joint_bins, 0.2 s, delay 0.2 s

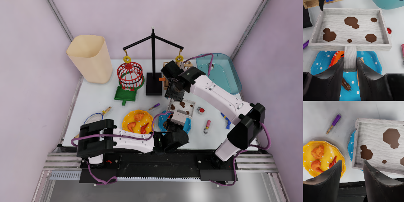R joints 41 97 93 -65 15 57, 287 -73 196, 44 4 -90, -29 -94 -19, 33. L joints -83 104 57 21 -60 -24, 192 -103 146, 91 -34 -21, -35 -94 1, 20. Camera -123 9 849, 51 3 -86, 1 -100 -3

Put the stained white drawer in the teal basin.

133 135 136 122 130 131 98 128 128 128 128 128 128 0
